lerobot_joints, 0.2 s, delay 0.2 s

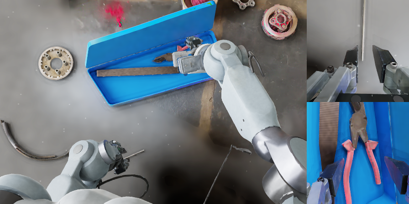R joints -17 89 -49 38 -27 0 -38, 545 93 35, 23 34 -91, 77 51 38, 60. L joints 99 -91 -29 -106 -126 -35 -50, 180 142 37, 18 -18 -97, 69 72 -1, 20. Camera 127 33 1430, 17 7 -98, 38 -92 0
{"right_j1.pos": -16.9, "right_j2.pos": 89.1, "right_j3.pos": -49.0, "right_j4.pos": 37.8, "right_j5.pos": -27.3, "right_j6.pos": -0.3, "right_j7.pos": -38.0, "right_grip.pos": 59, "left_j1.pos": 98.5, "left_j2.pos": -90.9, "left_j3.pos": -29.0, "left_j4.pos": -106.3, "left_j5.pos": -125.5, "left_j6.pos": -34.8, "left_j7.pos": -50.4, "left_grip.pos": 20}

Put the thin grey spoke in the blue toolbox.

{"right_j1.pos": -15.5, "right_j2.pos": 81.5, "right_j3.pos": -48.1, "right_j4.pos": 52.8, "right_j5.pos": -26.5, "right_j6.pos": -5.9, "right_j7.pos": -43.9, "right_grip.pos": 59, "left_j1.pos": 98.4, "left_j2.pos": -88.4, "left_j3.pos": -27.2, "left_j4.pos": -106.2, "left_j5.pos": -128.5, "left_j6.pos": -36.6, "left_j7.pos": -48.6, "left_grip.pos": 20}
